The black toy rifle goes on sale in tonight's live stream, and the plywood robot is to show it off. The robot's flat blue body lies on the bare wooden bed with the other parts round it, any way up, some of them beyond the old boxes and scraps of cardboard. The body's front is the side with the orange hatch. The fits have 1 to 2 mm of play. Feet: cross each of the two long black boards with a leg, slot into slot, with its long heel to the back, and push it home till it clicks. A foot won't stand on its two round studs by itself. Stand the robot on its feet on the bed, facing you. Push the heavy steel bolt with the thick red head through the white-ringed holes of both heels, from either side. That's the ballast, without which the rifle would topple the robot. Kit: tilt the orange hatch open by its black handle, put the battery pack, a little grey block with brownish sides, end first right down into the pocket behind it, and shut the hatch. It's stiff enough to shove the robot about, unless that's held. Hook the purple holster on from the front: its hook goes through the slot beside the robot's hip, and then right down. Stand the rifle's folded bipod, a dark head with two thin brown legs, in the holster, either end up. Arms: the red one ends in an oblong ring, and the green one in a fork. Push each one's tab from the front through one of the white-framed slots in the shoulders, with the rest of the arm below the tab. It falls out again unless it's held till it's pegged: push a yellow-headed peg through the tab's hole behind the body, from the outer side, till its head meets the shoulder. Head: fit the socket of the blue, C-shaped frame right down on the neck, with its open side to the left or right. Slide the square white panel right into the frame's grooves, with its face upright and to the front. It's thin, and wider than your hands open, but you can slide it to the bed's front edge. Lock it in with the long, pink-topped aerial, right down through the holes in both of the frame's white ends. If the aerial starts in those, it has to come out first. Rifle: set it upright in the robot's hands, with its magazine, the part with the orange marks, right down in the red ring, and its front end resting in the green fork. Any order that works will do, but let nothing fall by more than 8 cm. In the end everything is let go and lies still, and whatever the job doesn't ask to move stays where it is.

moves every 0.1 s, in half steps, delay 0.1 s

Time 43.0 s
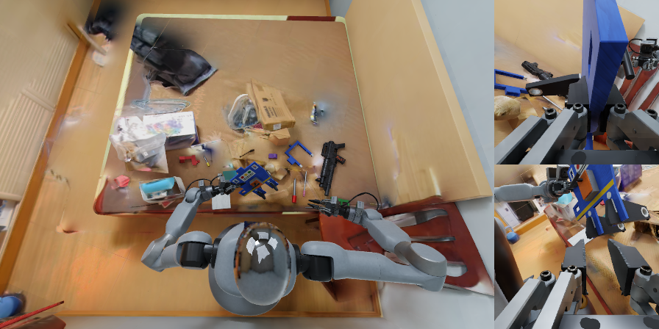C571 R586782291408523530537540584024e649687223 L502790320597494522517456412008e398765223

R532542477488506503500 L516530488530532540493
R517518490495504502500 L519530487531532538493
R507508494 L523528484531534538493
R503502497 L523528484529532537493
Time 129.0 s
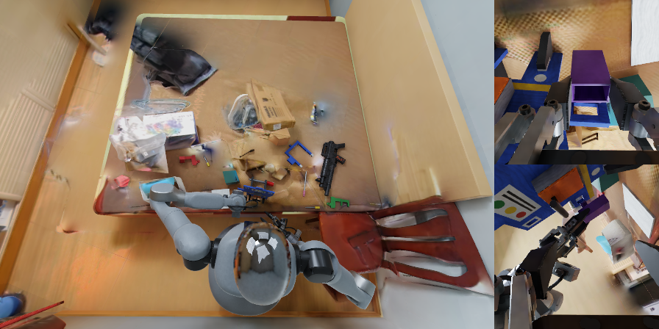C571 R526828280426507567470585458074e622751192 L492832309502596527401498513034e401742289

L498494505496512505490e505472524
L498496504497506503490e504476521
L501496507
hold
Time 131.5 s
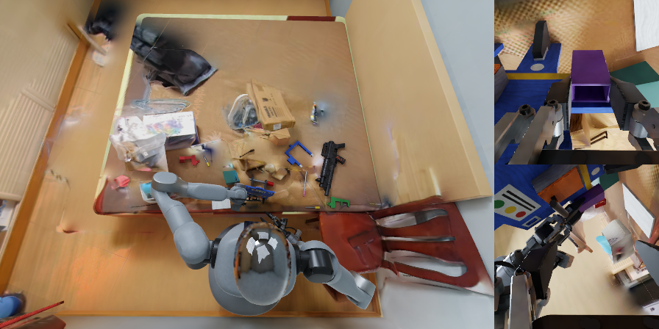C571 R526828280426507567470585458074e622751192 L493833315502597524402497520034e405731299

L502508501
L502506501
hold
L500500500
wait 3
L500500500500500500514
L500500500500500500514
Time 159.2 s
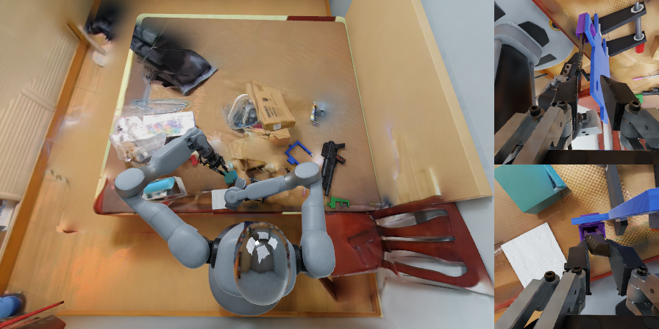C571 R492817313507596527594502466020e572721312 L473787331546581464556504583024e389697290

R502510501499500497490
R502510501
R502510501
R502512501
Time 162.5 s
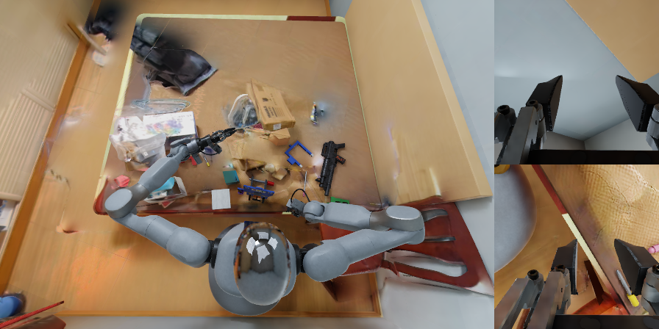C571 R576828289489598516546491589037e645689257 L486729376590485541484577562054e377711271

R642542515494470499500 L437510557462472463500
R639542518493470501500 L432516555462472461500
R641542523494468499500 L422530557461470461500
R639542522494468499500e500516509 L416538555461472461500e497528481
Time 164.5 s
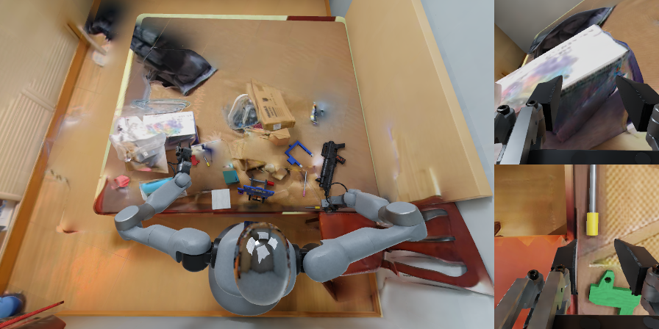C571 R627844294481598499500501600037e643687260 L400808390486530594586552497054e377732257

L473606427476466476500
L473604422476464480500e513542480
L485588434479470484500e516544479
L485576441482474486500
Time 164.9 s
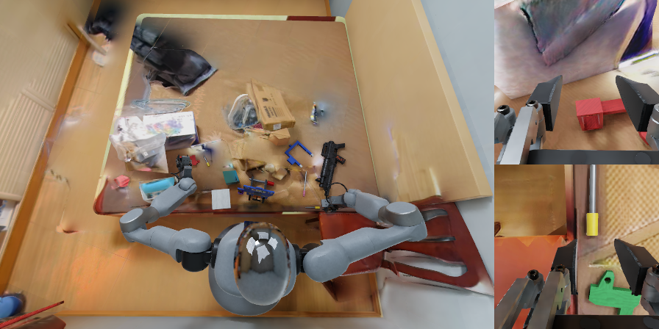C571 R627844295480598499500501600037e643687259 L394831375470549582592538511054e379738255

L483550460489482491500
L490536474494488495500
L492516488497494497500
L497504497
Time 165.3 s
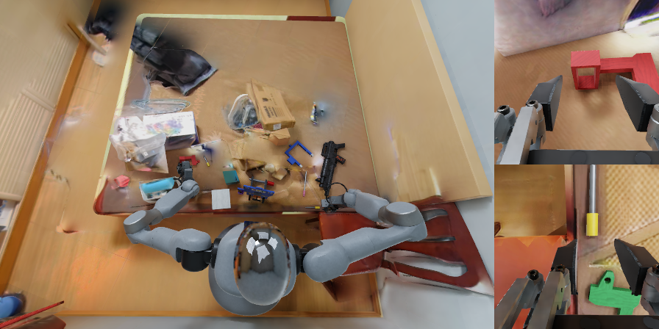C571 R627844295480598499500501600037e643687259 L392841368464557574592533519054e381742253

L496496500
hold
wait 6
R497516501 L495510511499498502500
R495532502 L490518522
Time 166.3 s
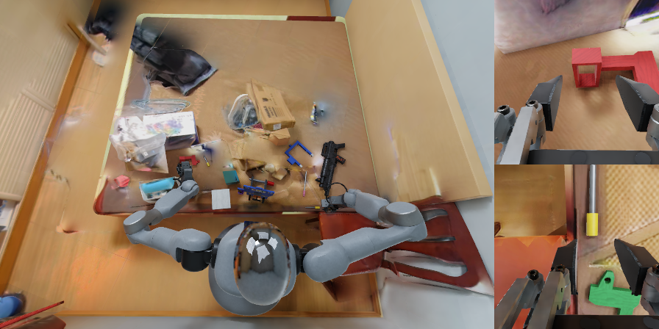C571 R626845295480598499500501600037e643688260 L391841368464558573592533520054e382743253

R494546499 L484524532
R494552499499502502500 L475526537498498504500
R494550499 L476526535
R499546497 L481524533
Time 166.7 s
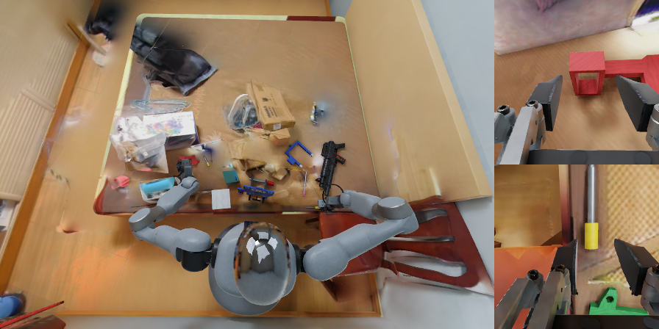C571 R624853295479598499500501600037e641694266 L389846374463558572592533521054e385747257

R496538498e495534511 L480522524
R496532498e498530505 L482518520
R500518500 L491510511
R504508502 L496504505
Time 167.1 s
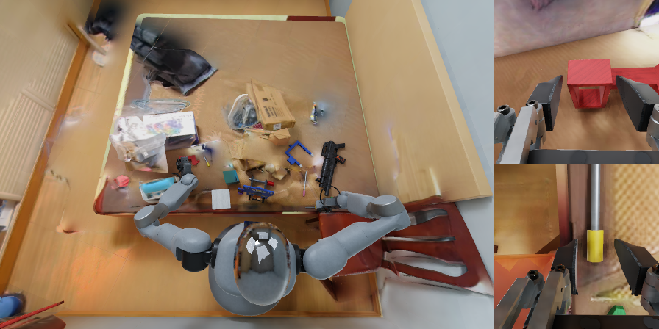C571 R623860295479598499500501600037e640700269 L386850378462558572592534521054e388750260

R504502502
hold
hold
hold
hold
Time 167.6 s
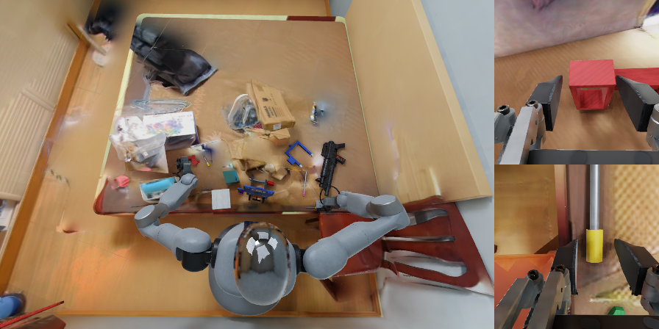C571 R623861295479598499500501600037e640700269 L385850379462558572592534521054e388750260

hold
hold
R501502498499500497463 L500500500500500500460
R500500500499500497463 L500500500500500500460
R496500500500500500475 L500500500500500500460
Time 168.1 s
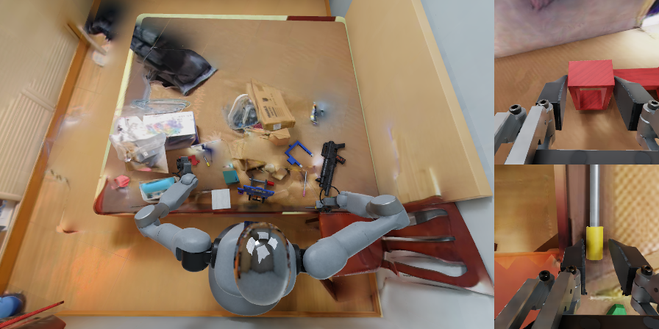C571 R624861295480598499500501600020e640700269 L385850379462558572592534521040e389750260

R497500501499500502487 L500500500500500500464
R500500500499500502487 L500500500500500500464
R500500500500500500487 L500500500500500500464
hold
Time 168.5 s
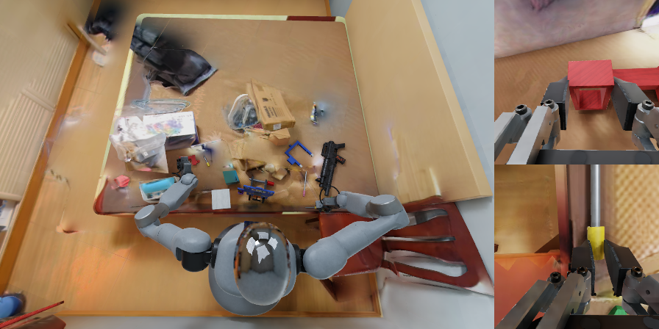C571 R624861295480598499501502600014e640700269 L385850379462558572592534521037e388750260

hold
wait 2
R500482500 L503484493
R503466499499500497490 L508466488
R493438501 L488446477498498495490
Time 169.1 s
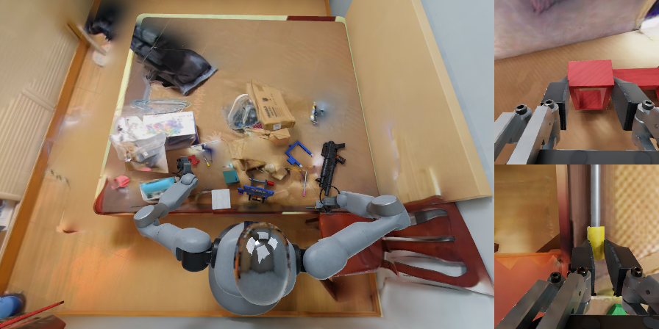C571 R624859295480598499501502600014e641698267 L386848378462558572592535521037e387748259

R475418502500502500490 L470434474496494489490
R445402506503504503490e533452407 L511436446487482479490
R421394506502506505490e532466394 L573450421481474465490
R397394511503506508490 L619458415480478461490e485486465
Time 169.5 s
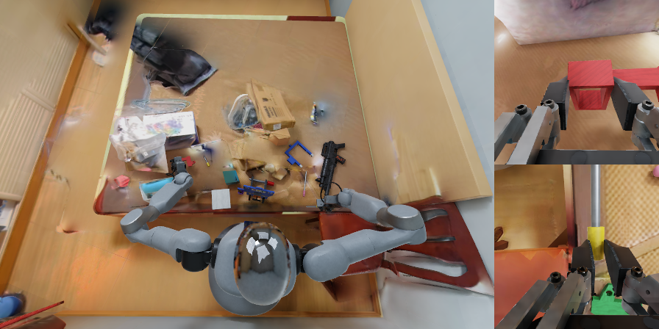C571 R619842294482598498503502600014e645689255 L384837368461568563592526529037e380739254

R392398516504504506490 L609456417481476465490e492498468
R390406510503506503490 L607460416481474465490
R387410507502506505490e509508456 L605460417481476465490
R384414505502504505490e506510472 L602460418481476465490
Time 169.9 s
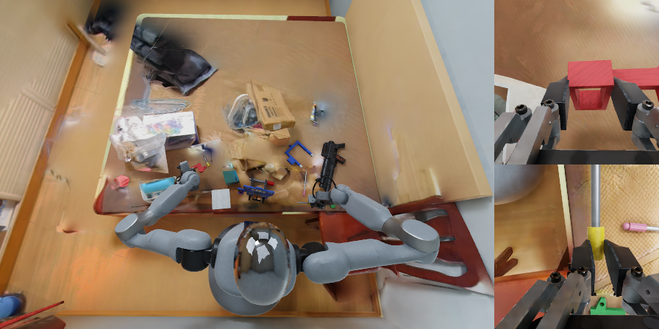C571 R599823297480598501509501600014e648685242 L406831349471585543589507545037e378737249

R383416511502506505490 L600460418480474467490e501508487
R381416511503506503490 L600460418482474468490e503510488
R384418510504504502490 L603462417481474465490
R382426504503504503490 L599462415480474467490
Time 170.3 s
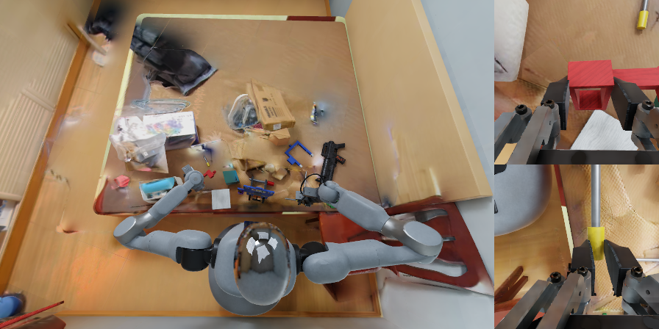C571 R576806298478598503516500599014e647683244 L426824331487596525578494562037e378737247

R383434507503504503490 L596462418480474467490
R395456506501502503490 L597464414480476467490
R408474505502502501490 L593464414479474469490e490478489
R438490501 L596464413480474467490e489478486
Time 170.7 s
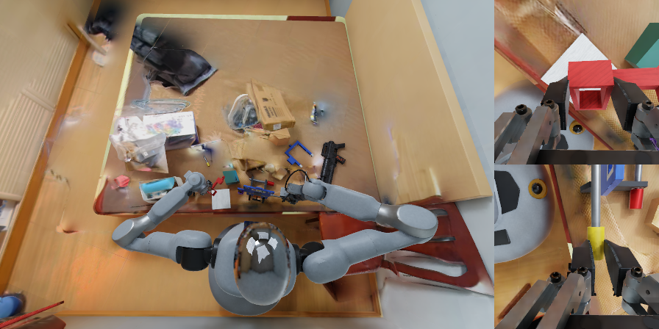C571 R554795300476597505520500598014e641676258 L447817313509599508562488578037e377737244

R459496499502500501490 L595464415480474467490
R480500500 L596464412480474467490
R494500499e474462519 L596464413480474467490
Re467448520 L598466412479476469490e536576420
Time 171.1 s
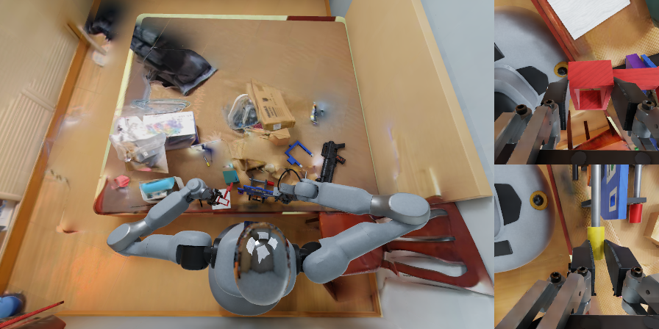C571 R546794300475597506521499598014e636671268 L467810295532595498541488590037e376735238

R507500503 L604468413478476466490
R504500500 L609476422481478470490
Re475466513 L612482425482480472490
Re466454518 L620496437486488478490e573586458
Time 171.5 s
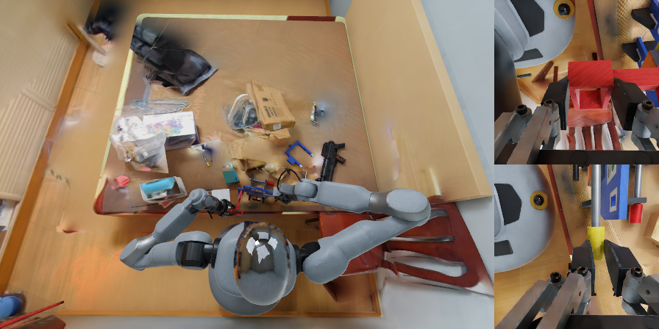C571 R546794300475597506521499598014e632665270 L489805279553584492522495597037e386751224

R506500501 L623510450489494484490e589598476
R504502500 L628520469493500490490
Re467466514 L620532486497504497490
Re457454518 L598532500498506499490
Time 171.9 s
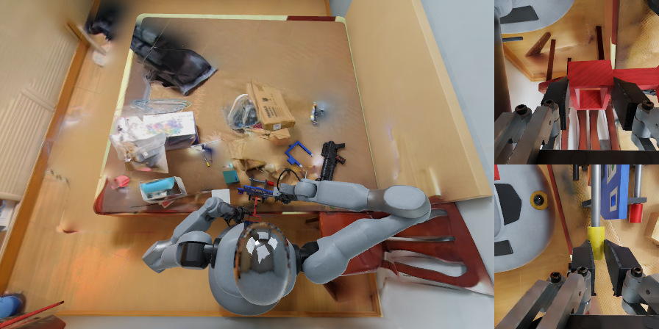C571 R546794300475597506521499598014e627659272 L514808271561579490518499598037e401767222

R505500502 L578528506498506499490
L544516520
Re472474509 L517506525
Re474474510 L503502519
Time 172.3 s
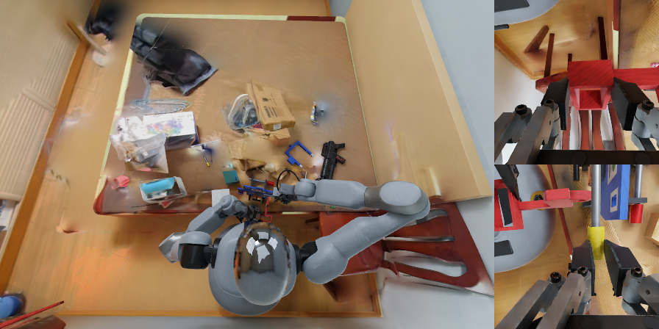C571 R546794300475597506521499598014e622654274 L528812274561578488521499598037e412776231

R505500502 L502500505
hold
hold
hold
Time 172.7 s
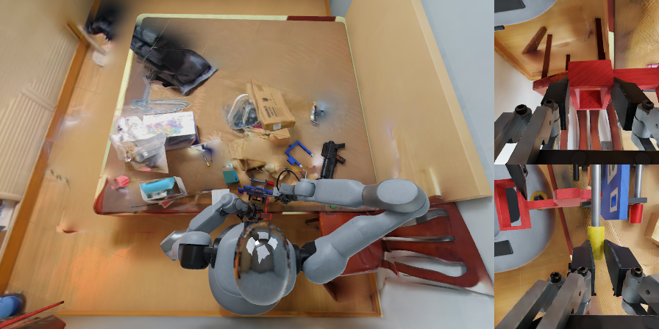C571 R546794300476597506521499598014e619651275 L528812275561578488520499598037e413777233

hold
L499498502500502500490
L499498506500504500490
L500498509502506501490
L501498507502506501490
L501498507503506499490e492494527
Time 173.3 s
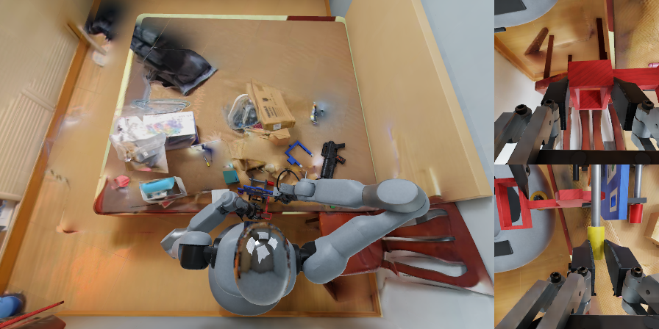C571 R546794300476597506521499598014e619651275 L528812277560579487523499597037e413777235

L500500509501506498490e490494528
L497502507
hold
hold
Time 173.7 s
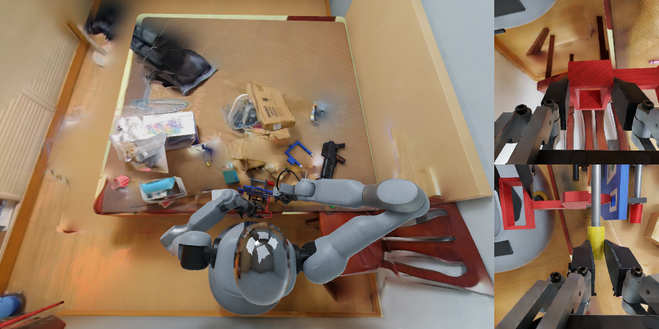C571 R546794300476597506521499598014e619651275 L528811278561578485526498597037e412776239

hold
L498502499501504503490
L499504502
L501504512
L502502514
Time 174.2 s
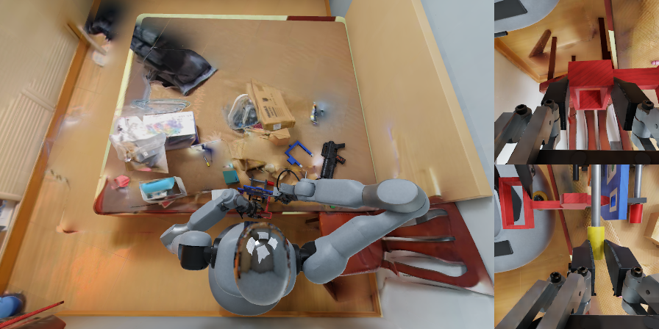C571 R546794300476597506521499598014e619651275 L528812278560579484528498596037e412776241

L505502518e503500523
L504502519e502498525
L502504521
L504504521
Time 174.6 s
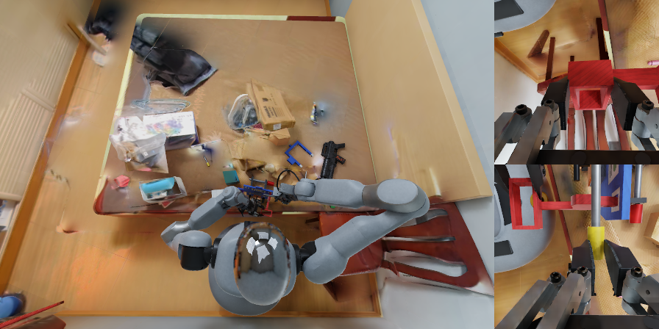C571 R546794300476597506521499598014e619651275 L529812281560579484528498596037e413776244

L506502520
L504502519
L503500517
L503500517
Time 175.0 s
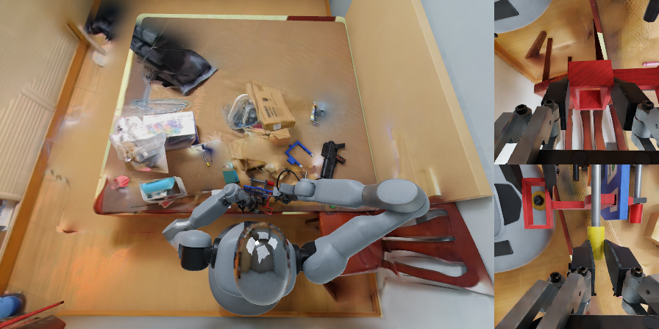C571 R546794300476597506521499598014e619651275 L529812285559579484528498596037e414777247

L503500512
L501500507
hold
hold
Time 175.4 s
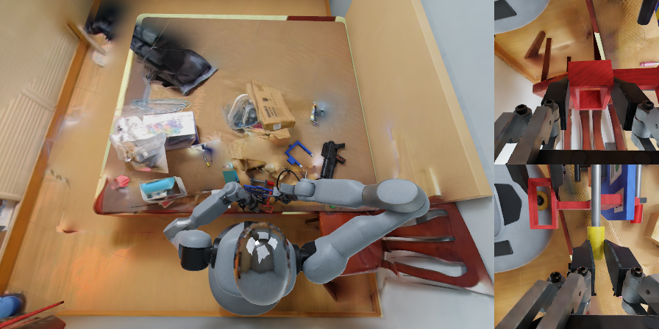C571 R546794300476597506521499598014e619651275 L530812287559579484528498596037e415777249

R515502507496500500490 L501498503497500501490
R528502510491500500490
R550504526488500501490 L501498503497498501490
R560504531485500504490 L502498501497496501490
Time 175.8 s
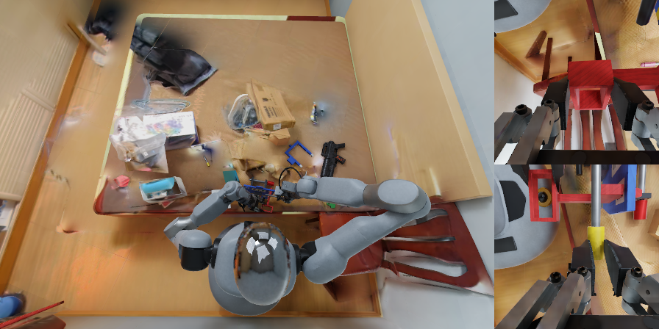C571 R550794301475597501520504598014e620651274 L530812287559579483528500596037e416777249

R571506538483500503490 L504498502
R571508538484500502490 L502496501497498501490
R560522533487502501490
R546536525489502500490
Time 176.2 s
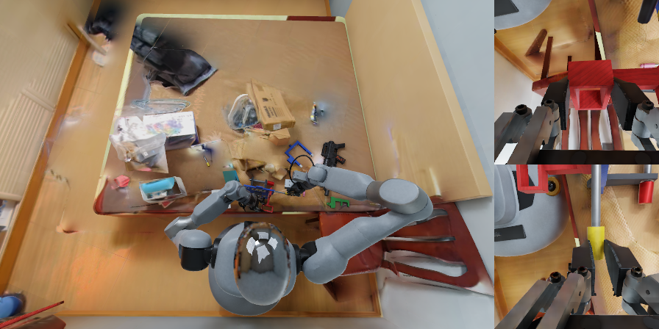C571 R562795306472595488518517597014e621652274 L530812287559579483526502597037e416777250

R523546512
R505552504
R487536499e506534520
R478520499e505524513
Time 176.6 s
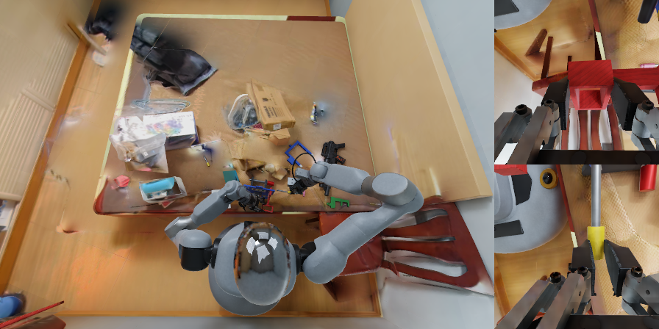C571 R566804308473595485519521596014e620657280 L530811287559579483526502597037e416777250

R474508504
R478504501
R487500499
R495500498
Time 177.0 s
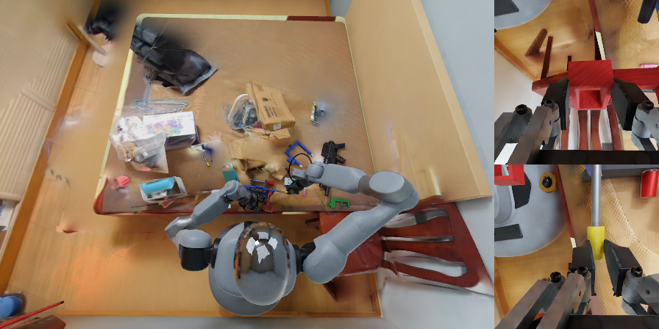C571 R562805309472595485519520596014e620660282 L530811287559579483526502597037e416777250

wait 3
R497500501500498500490
R497500503
R492500503
R488500503
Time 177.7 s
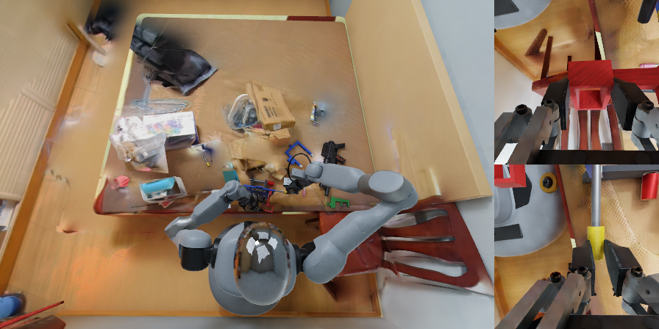C571 R561805309472595485518521596014e619660283 L530811287559579483526502597037e416777250

R486500502
R486500502
R484502502
R481502503
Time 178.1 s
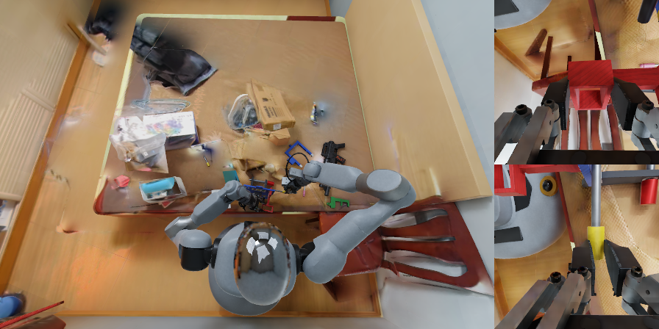C571 R558805310472595485518520596014e618660284 L530811287559579483526502597037e416777250

R481500503
R479500504
R479500504
R479500504
